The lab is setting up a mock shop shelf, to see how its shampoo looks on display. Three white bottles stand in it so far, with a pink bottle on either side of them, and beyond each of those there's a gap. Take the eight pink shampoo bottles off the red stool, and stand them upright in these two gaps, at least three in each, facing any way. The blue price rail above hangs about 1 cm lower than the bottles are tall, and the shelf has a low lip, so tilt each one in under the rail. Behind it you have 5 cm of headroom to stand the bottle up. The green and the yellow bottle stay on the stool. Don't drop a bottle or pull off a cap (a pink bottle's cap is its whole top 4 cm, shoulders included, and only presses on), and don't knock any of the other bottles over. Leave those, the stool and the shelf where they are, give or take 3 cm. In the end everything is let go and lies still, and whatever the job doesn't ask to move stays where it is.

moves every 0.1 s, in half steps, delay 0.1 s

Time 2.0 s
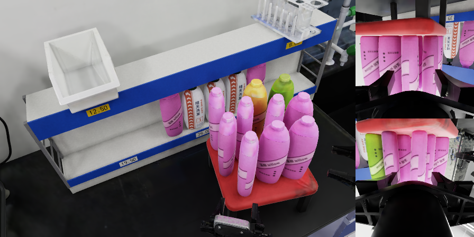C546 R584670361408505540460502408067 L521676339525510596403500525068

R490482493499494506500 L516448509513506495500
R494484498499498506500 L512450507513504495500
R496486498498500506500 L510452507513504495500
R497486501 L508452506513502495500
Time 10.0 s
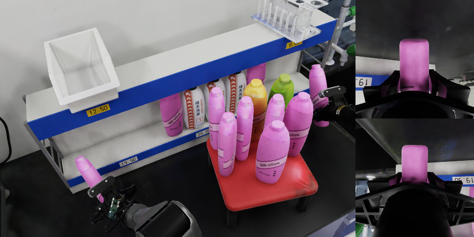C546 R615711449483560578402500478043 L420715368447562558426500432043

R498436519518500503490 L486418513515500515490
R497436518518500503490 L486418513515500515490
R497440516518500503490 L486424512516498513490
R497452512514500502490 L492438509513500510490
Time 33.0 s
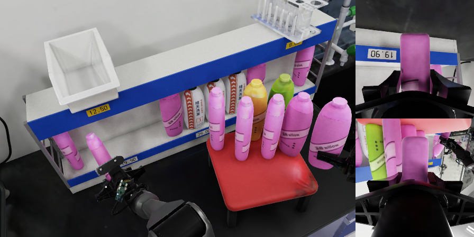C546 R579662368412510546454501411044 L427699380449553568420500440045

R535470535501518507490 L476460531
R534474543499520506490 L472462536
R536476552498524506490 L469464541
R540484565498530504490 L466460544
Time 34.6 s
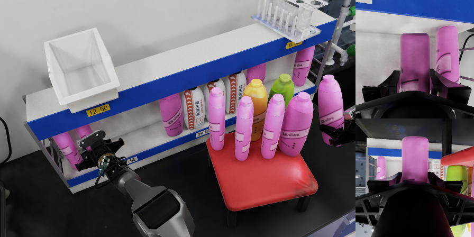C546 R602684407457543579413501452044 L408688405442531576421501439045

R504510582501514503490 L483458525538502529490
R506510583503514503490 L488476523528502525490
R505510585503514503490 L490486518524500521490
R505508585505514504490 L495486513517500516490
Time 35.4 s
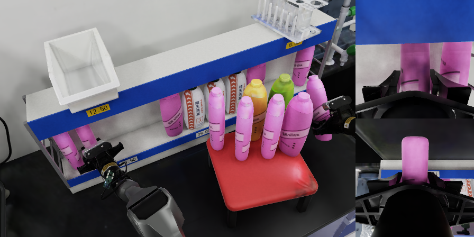C546 R606703428471558576407500464044 L405693410440505580420500440045

R497470562515506506490 L500508500
R495464559517506507490 L500508500
R493460558517504507490 L500508500494500498490
R493458551517504507490 L502510501494500498490
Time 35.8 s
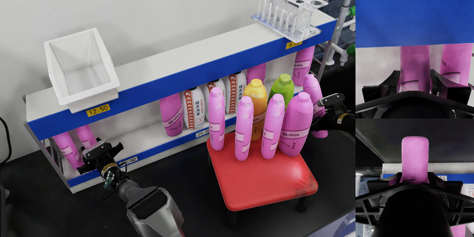C546 R606708436474560576405500467044 L404693410440503580420500440045

R496456546517504507490 L503510499494500498490
R493454541517504507490 L501510498494500498514
R492450538517502507490 L501510498495500496510
R492448538517502507490 L501510498495500496506
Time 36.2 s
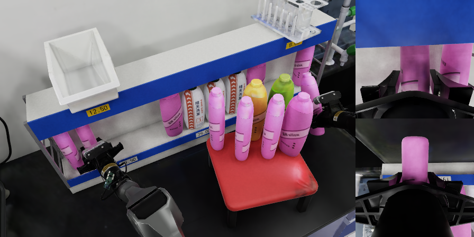C546 R606709440475560576405500468044 L404693410440503580420500440051

R492448538517502507490 L500508500
R492448534517502507490 L501502498
R493448525517502507490
R496448520517502507490
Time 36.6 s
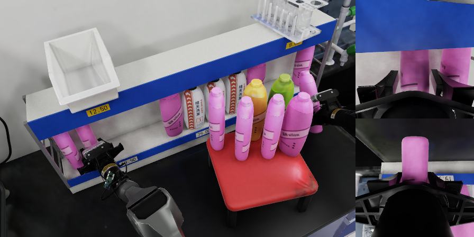C546 R605709443475560576405500469044 L404694410440506580420500440055

R497446518517502505490
R497446518517502505490 L500504500
R494446519517502507490 L500504500
R495448517515500506490 L502504501
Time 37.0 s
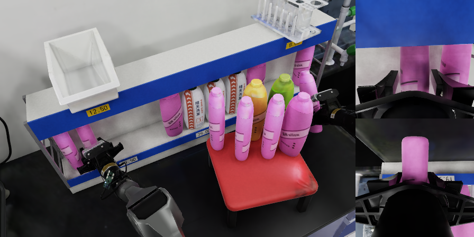C546 R605709443476560576405500469044 L404694410440505580420500440055

R495456513513500505490 L500504500
R496470509509500504490
R498486504
hold
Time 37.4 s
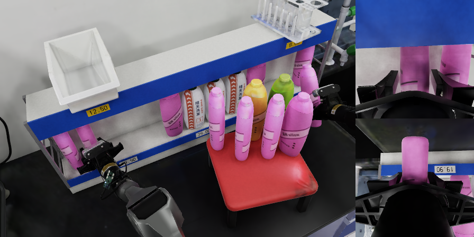C546 R605703446474554580405500469044 L404694410440506580420500440055

hold
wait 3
L513502484
L525502467
L538494451
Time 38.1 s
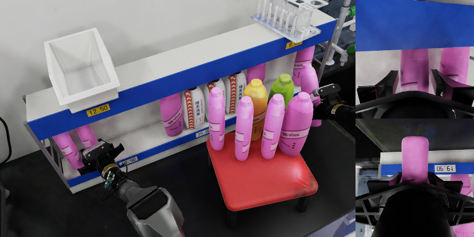C546 R605703446474554580405500470044 L406695408440507580420500440055

L544480443
L549474441505500504500
L553474438505502504500
L560476445
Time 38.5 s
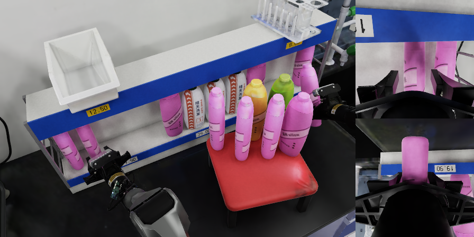C546 R605703446474554580405500470043 L414693397440508580420500440055

L566480452504506502500
R494486519 L577482463501508503512
R486470538503500499490 L584484471502510501512
R479454554504498500490 L587486479502512501507
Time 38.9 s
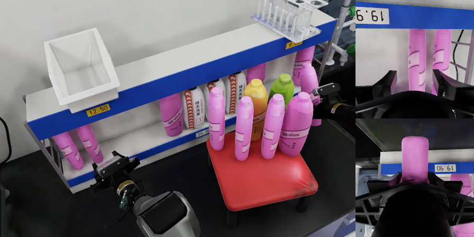C546 R604702447474554580405500470043 L423689389441507581419500441063

R476448561504498500490 L586490482502514501500
R482470542 L560498491500510500500
R485482541 L562500492500510500500
R482488547 L572500489498512499500
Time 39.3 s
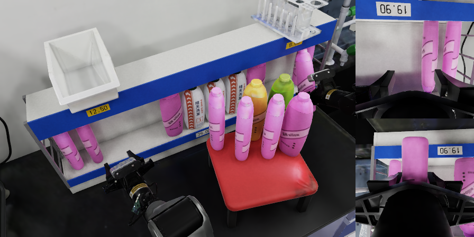C546 R601694456473551582405500469043 L435684386446505584416500446066

R481474555 L586500487498516499500
R481464555 L590500488498516499500
R482460547 L590502488498518499500
R486458544 L589504490498518499500
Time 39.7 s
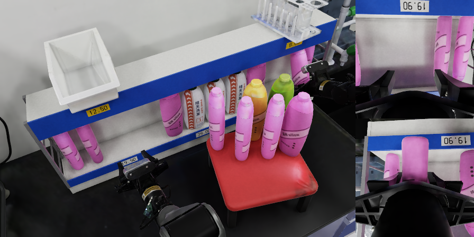C546 R598690465474552581405500469043 L448681383453505588412500453066

R487460540506500501490 L589504490498518499500
R486458538512500503490 L591506491498520499500
R486466538521498507490 L589508490496520498500
R485468539529498508490 L587512489496520498500
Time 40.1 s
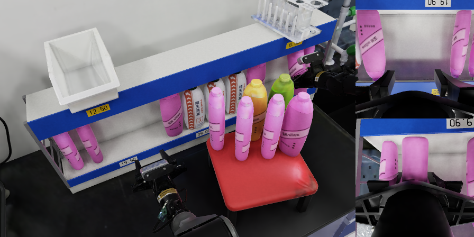C546 R596686471474550582405500469043 L462677380462503592407500462066

R485466539538498512490 L588514492494522498500
R486462538543498512490 L588516492494522498500
R487460536544500514490 L589518495493524497500
R488460532544500514490 L591522495492524499500
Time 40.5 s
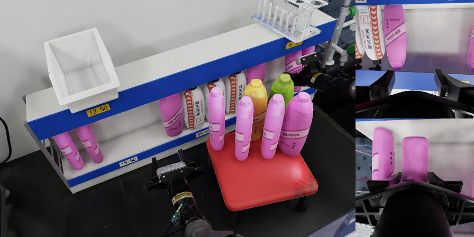C546 R593685478470535589405500468043 L477673377473501596404500473066

R488468532544500514490 L591526495490524498500
R489474530544500514490 L591528495490526498500
R492492525537500511490 L589528495488526497500
R491504520529500508490 L588530496488526497500
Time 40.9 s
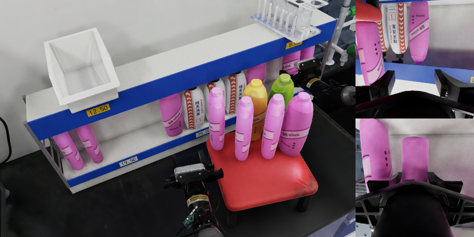C546 R592688483468517593405500468043 L491670375486499599401500486066

R495506513521500507490 L592530498488526497500
R496504509516500504490 L594532499489528500500
R496498505512500503490 L594532499489528500500
R498504504508500501490 L587534500487526499500
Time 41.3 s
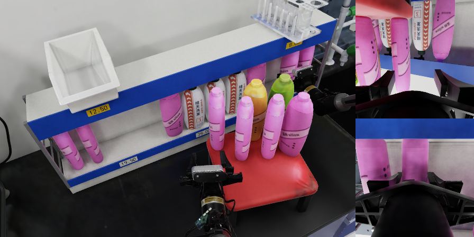C546 R591693485468508594405500467043 L506668373501499600400500501066

R497506501 L564536503487518501500
R498504499 L555538504487516501500
R501504498 L550538506488514502500
R501506498 L547538507489514500500
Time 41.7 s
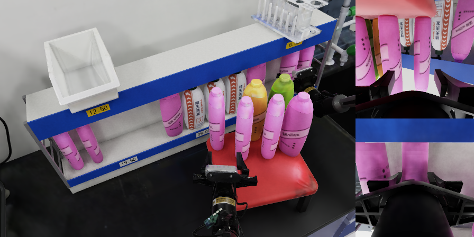C546 R591693486467505594405500467043 L516668371512499599401500512066

R499506497 L543538507489512500500
R499506497 L531538509489508500500
R501506498496500498514 L528538510488508502500
R499504497496500498510 L526538511488506502500
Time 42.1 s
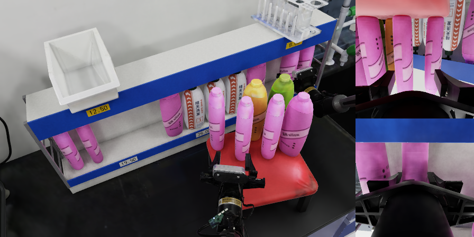C546 R591693486467504594405500467047 L522668370518499598402500518066

R501506498496500498506 L526538511488506502500
R501508498 L528536510488508502500
R501510498 L526536511488506502500
R501510498 L525536513488506502500
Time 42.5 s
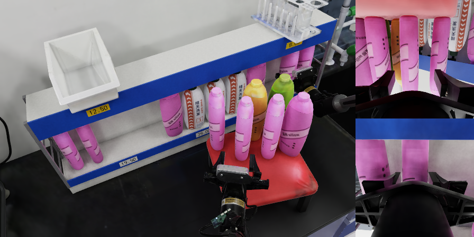C546 R591692486467504594405500467053 L525668370521500598402500521066

R501510498 L519534512490504502500
R501510498 L512534514491502501500
R501508498 L509534515491502501500
R501506498 L509534515491502501500
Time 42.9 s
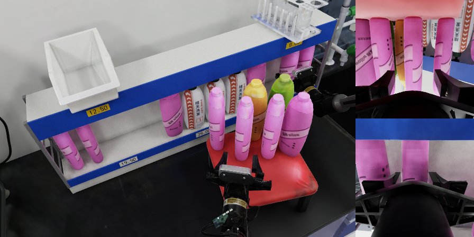C546 R591693486467505594405500467053 L526668369523500597403500523066

R500506500 L509534515491502501500
L509534515491502501500
L508528512493502501500
L508516508
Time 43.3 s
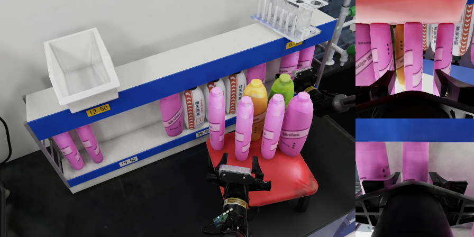C546 R591693486467505594405500467053 L526672371523504597403500523066

L505506504
L503500503
hold
hold
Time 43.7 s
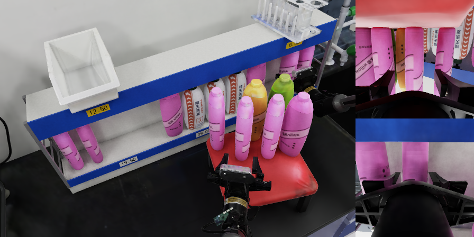C546 R591693486467505594405500467053 L527673371523504597403500523066

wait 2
L506488522503500499500
L511474546507500499500
L516476565507500499500
L518486571
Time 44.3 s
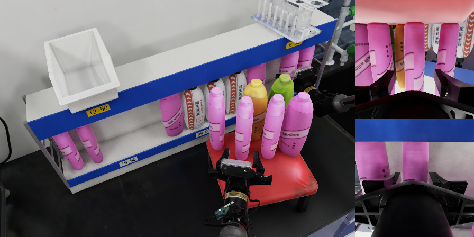C546 R591693486467505594405500467053 L528670376523502597403500523066

L516504565
L514514558497498501500
L511518546496500500500
L508516536495500502500
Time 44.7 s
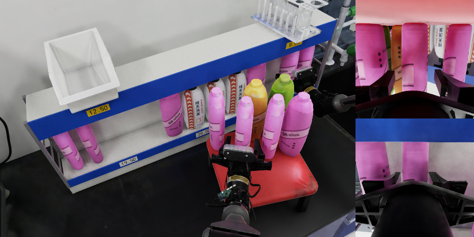C546 R591693486467505594405500467053 L531672387524502597403500524066

L502508520497498501467
L499500508497498501467
L498494499500500500481
L499492497500500500491
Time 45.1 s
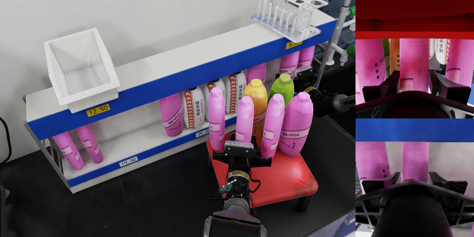C546 R591693486467505594405500467053 L532675391524504597403500524044

L496490498500500500491
L496490498500498500491
R506500481 L495476487
R512500462 L491460475503500499490
R519494441 L482456460504498500490
